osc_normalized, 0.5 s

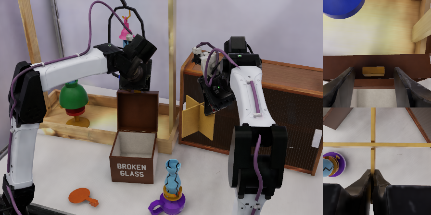R 325 -153 293, 43 56 -71, 79 -61 0, 4. L 433 101 260, 79 18 -59, 20 -98 -2, 45. Camera -545 -301 884, 79 26 -55, 31 -95 0

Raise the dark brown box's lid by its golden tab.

[0.000, 0.000, 0.000, 0.000, 0.000, 0.000, 1.00, -0.055, -0.016, 0.092, 0.000, 0.000, 0.000, -0.06]
